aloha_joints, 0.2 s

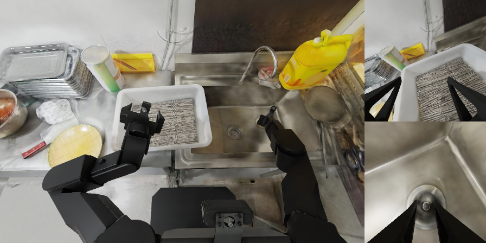R joints -54 26 100 -12 -114 -7 20, 592 -475 -217, 49 -24 -84, -42 -91 1, 35. L joints 52 -50 -54 137 16 46 -82, 422 225 237, 94 0 -35, -12 -94 -32, 99. Camera 128 90 750, 43 -1 -90, -1 -100 1
[0.900, -0.880, -0.942, 2.388, 0.287, 0.799, -1.433, 0.99, -0.944, 0.451, 1.742, -0.213, -1.994, -0.125, 0.357, 0.35]

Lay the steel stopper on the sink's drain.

[0.894, -0.879, -0.945, 2.390, 0.280, 0.802, -1.433, 0.99, -0.927, 0.441, 1.738, -0.207, -1.999, -0.120, 0.358, 0.35]
